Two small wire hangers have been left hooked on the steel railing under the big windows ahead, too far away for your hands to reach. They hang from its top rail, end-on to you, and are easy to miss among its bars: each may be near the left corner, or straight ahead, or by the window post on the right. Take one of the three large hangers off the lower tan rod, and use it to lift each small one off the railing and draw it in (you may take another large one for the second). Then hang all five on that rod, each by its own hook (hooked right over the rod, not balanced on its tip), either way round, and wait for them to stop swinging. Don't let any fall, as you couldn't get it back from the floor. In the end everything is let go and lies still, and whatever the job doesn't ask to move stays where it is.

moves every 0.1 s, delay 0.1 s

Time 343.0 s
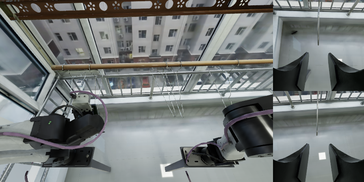C551 R622624305508544590600496494039 L448622310498547588600499503039

R488488486503498504500 L497486491502499503500
R490492491503499505500 L495489497
R493495495503500505500 L494489499
R491497500503500506500 L494491501
R491498501503500506500 L495491501
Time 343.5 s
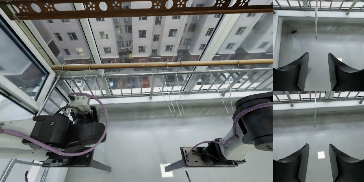C551 R622620299508544589600494494039 L449620307498547588600499503039

R491499502503500506500 L496491501
R492500502503500505500 L496491501
R493500502503500505500 L496493501
R493500502503501506500 L496496500
R493500502502501505500 L496499500
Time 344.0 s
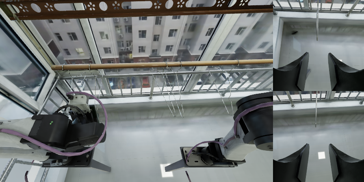C551 R622620299507543590600497494039 L448618308496545589600500504039

R495499502502500503500
R496500501
R497500501
hold
hold
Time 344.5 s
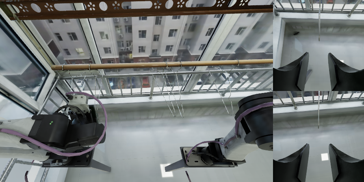C551 R620620300506542591600499494039 L448618308496545589600501504039

hold
hold
hold
hold
hold
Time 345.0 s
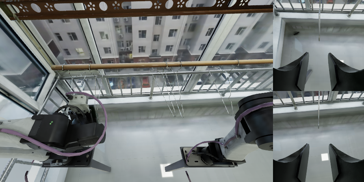C551 R620620300506542591600499494039 L448618308496545589600501504039

hold
hold
hold
hold
hold
